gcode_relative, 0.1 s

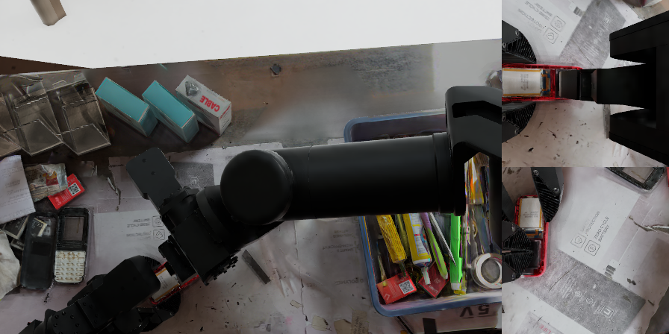R 216 128 29, -8 14 -99, 50 -85 -16, 0. L 188 177 18, 25 -44 -86, -86 -51 1, 46. Camera 170 44 916, 20 -2 -98, -8 -100 0

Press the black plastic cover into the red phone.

T1 G91 G1 X0.0 Y-0.1 Z-1.2
T2 G91 G1 X0.0 Y0.0 Z0.0 A0.0 B0.0 C0.0 S35.4
